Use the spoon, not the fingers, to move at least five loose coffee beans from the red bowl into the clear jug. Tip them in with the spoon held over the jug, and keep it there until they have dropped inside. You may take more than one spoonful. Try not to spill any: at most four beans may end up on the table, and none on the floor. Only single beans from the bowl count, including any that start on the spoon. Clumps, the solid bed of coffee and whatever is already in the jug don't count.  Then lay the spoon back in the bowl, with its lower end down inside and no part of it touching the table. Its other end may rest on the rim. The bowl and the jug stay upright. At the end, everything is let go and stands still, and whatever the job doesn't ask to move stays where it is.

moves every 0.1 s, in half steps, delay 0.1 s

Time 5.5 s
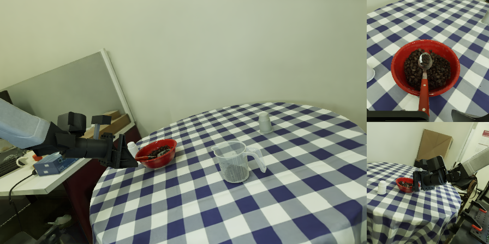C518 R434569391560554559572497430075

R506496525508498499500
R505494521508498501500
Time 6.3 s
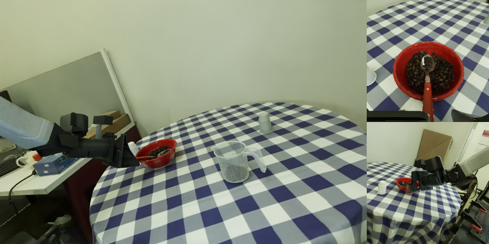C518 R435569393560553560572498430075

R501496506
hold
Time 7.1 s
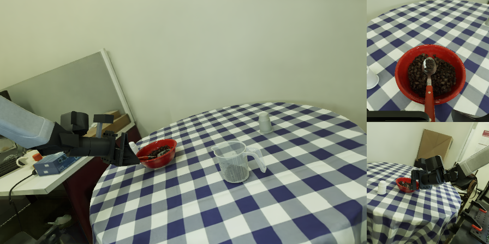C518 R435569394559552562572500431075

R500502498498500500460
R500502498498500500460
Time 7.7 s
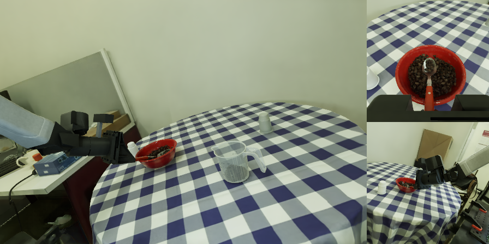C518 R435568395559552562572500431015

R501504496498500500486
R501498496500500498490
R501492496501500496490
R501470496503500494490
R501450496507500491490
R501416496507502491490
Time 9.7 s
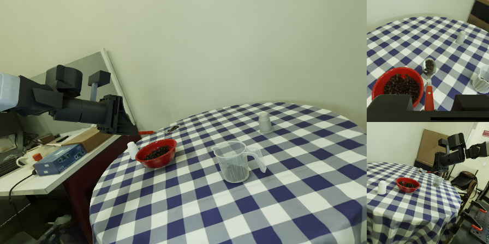C518 R454542376562552558569497428015

R547464444511492496490
R549462440513492494490
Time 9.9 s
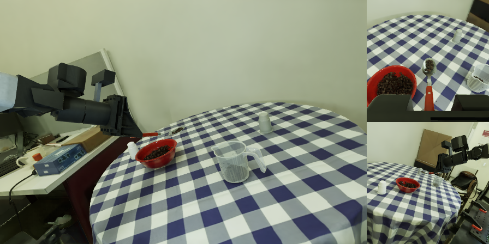C518 R457542373562553558570498428015

R549464440511492494490
R547468440511492494490
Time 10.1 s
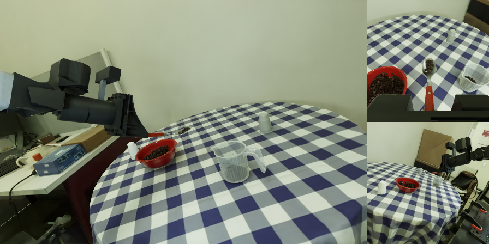C518 R463541367562552558569499428015

R528468464511490494490
R528470464511490494490
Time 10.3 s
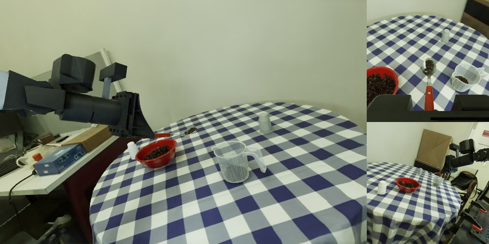C518 R468541362562552558569499427015

R532470460509490493490
R535470453509490493490
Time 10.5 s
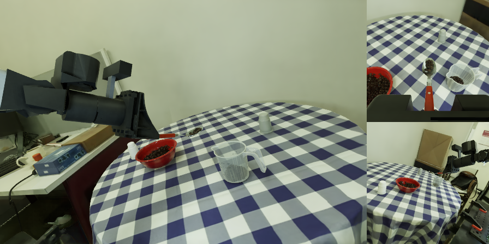C518 R471541359561552559569500428015

R547470442509494491490
R545472440509492491490
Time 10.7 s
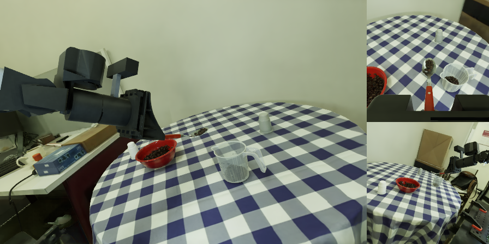C518 R475541354561552559569501428015

R533472456507490491490
R530472458507490491490
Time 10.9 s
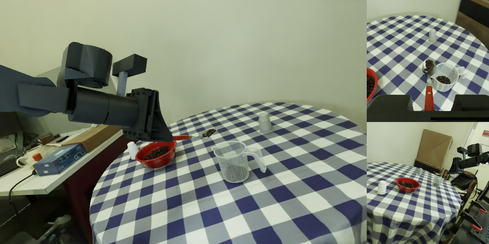C518 R481541348562552559568501427015

R532470458507490491490
R532472460507490491490
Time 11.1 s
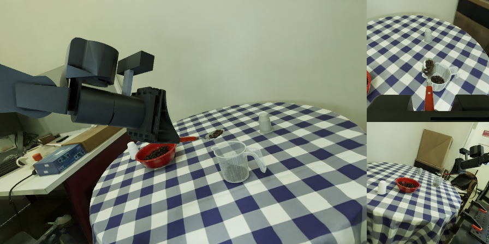C518 R484541345561552559569501427015

R534474461507492491490
R524486475507490491490
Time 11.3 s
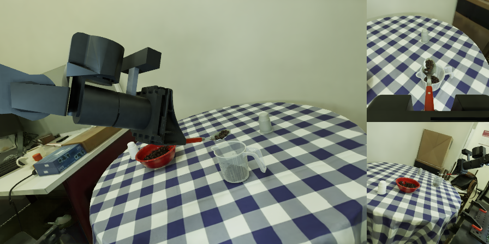C518 R488541340561552559569502427015

R516496488505490491490
R508510499505490491490
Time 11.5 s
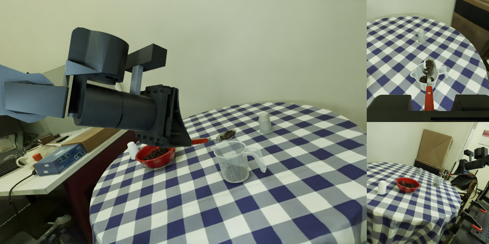C518 R490540337561551560569502428015

R501524504503492492490
R496532501503494496490
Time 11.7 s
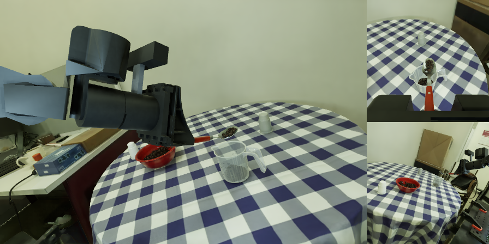C518 R491541337561549562570502429015

R496524501
R498514502503498494490
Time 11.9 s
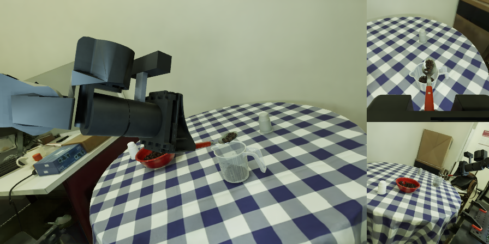C518 R491544337560550562571502430015

R500510502503498492490
R500514502503498494490
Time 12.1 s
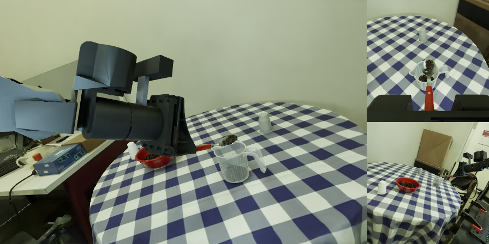C518 R491545337560550563571502430015

R498518502
R498516502
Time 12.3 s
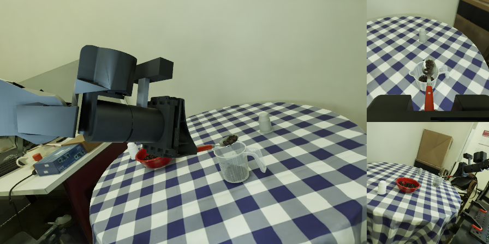C518 R491546337560549563571502430015

R496514499
R496508499
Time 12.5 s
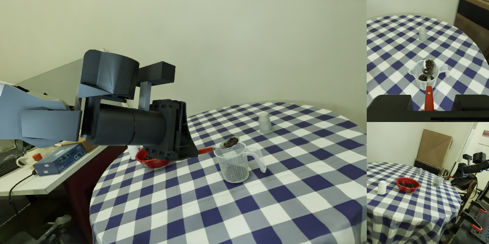C518 R491547337560550563571502430015

R496504499
R496502499
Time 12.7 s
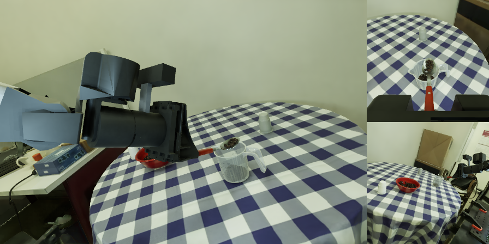C518 R491548337560549563571502430015

R496502499
R496502499
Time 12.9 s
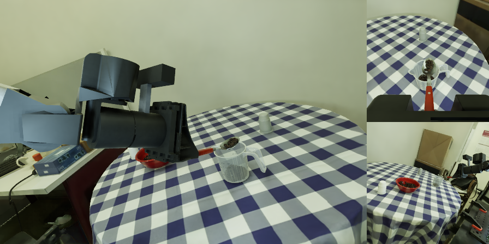C518 R491548337560549563571502430015

hold
R500494500
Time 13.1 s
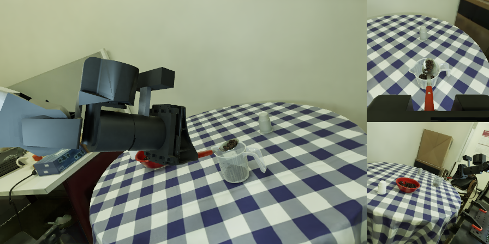C518 R491549337560549563572502430015

R500492500
R500494500
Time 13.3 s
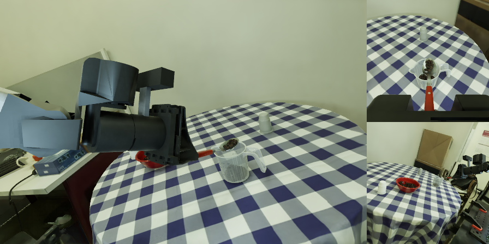C518 R491549337560548563572502430015

R500496500
R498496500
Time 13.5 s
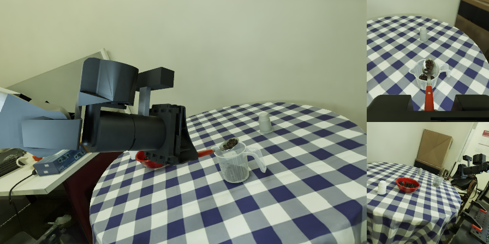C518 R491549337560548564572501431015

R498496500
R498496500
R500496500
R500496500
R500494500
R500496500
R500496500
R500496500
R500496500
R500496500
R500496500
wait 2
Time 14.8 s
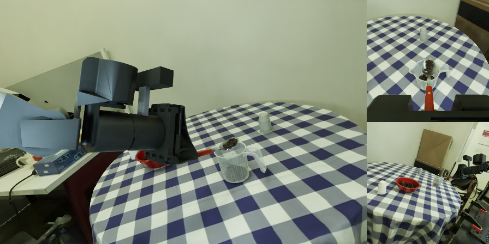C518 R491548337561548564572501431015

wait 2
R503500496495496493490
R505500495488492486490
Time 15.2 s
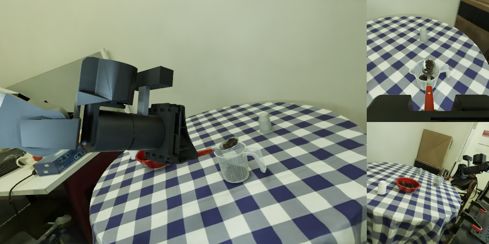C518 R491548337561548564572501431015

R509498491479484477490
R514498488472480470490
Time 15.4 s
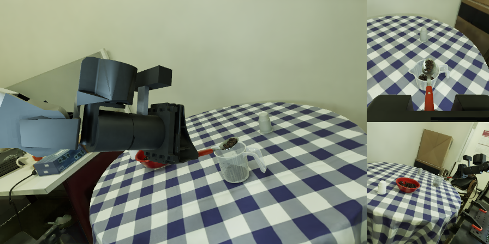C518 R491548337561548564573497432015

R516498486467476465490
R518496486463474462490
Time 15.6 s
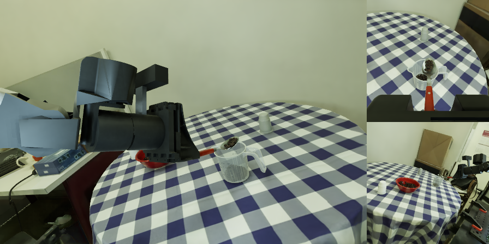C518 R492548336561548564576488437015

R518496486463474462490
R518494486463472460490
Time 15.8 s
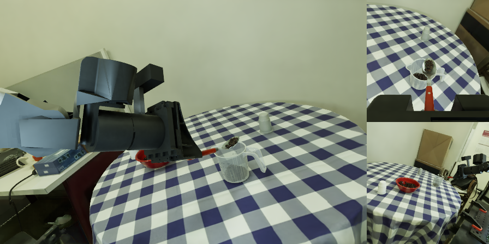C518 R493548335561548564579476443015

R520492489461472460490
R520490489461472460490
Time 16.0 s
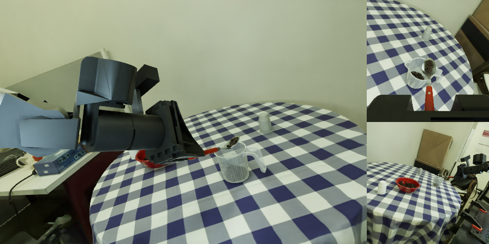C518 R495547334561548564579464451015

R520488491461472460490
R519488493461472460490
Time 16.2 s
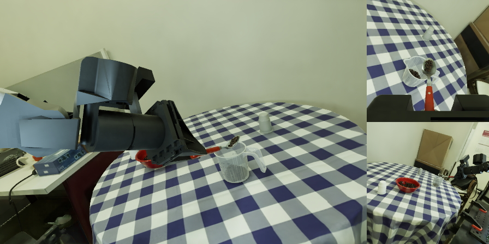C518 R496546333561548564579453460015

R517486492461472460490
R517486494461472460490
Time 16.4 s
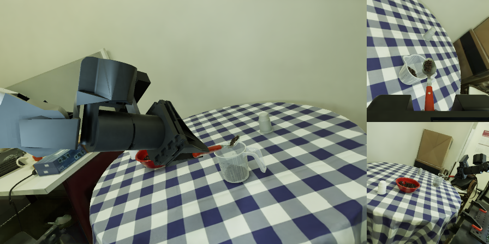C518 R497545333561548564575440473015

R517484496461472460490
R517484496463472460490
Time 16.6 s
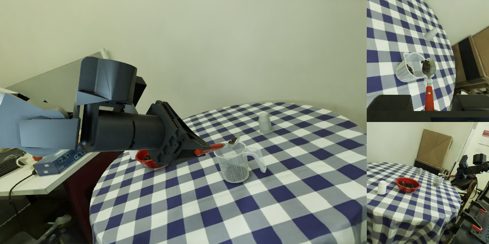C518 R498544332561547564572433481015

R516482498463472460490
R514482500461472460490
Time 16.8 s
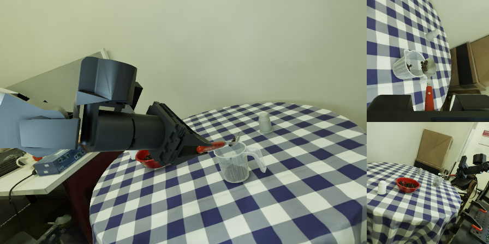C518 R500543332561547564565424495015

R514482500461472460490
R514480502461472460490
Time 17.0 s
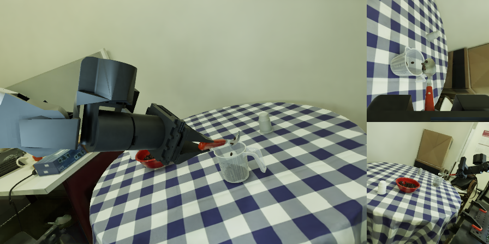C518 R501542332561547564559420503015

R510486501472480472490
R506492501483488481490
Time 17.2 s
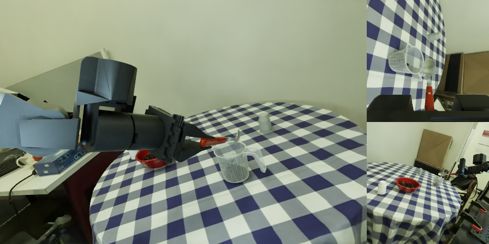C518 R501540332561547564552415514015

R504496501491494491490
R502498500495496495490
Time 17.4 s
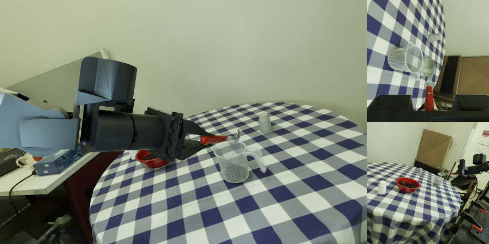C518 R502540333561547564548414519015

hold
hold
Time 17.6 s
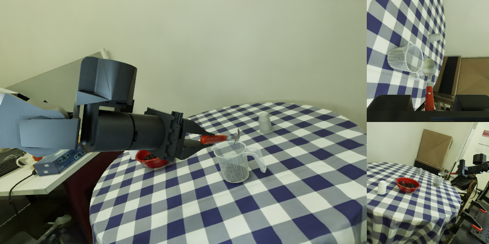C518 R502540333561547564546414520015

hold
hold
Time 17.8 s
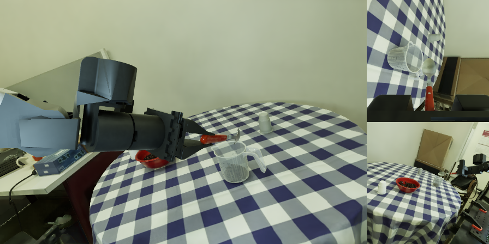C518 R502540333561547564546413521015

R500498500505504507490
R498496500510508512490
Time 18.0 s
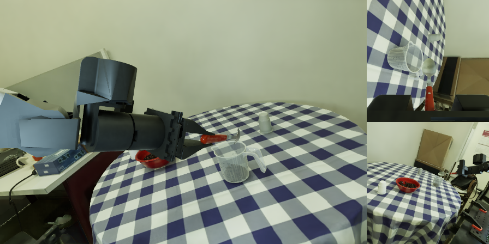C518 R502539333561547564545413521015

R496486501521516523490
R491478505528522532490
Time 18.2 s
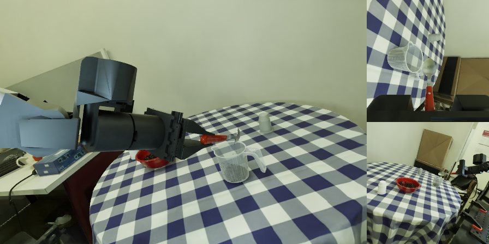C518 R502540333561547564547414519015

R484474514533528537490
R476474523537530540490
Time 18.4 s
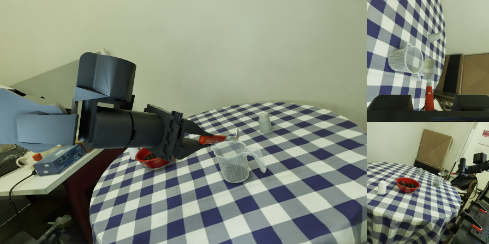C518 R501539332560548564553416512015

R461488535536532544490
R447500545536532546490
